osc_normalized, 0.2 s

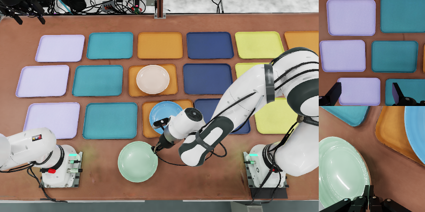R 33 35 56, -26 43 -86, 44 -74 -51, 5. L 499 534 436, 0 1 -100, 2 -100 -1, 89. Camera -102 10 1043, 36 1 -93, 0 -100 -1

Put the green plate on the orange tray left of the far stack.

[-0.003, -0.001, -0.002, 0.000, 0.000, 0.000, 1.00, 0.000, 0.000, 0.000, 0.000, 0.000, 0.000, -0.99]
